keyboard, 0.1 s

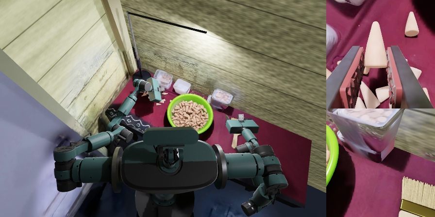R 434 1051 482, -3 58 82, 100 2 2, 86. L 8 1165 712, 55 80 24, 17 18 -97, 15. Camera 1237, 1 89 45, 100 -1 0

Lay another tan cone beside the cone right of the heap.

L> f1 s1 x15
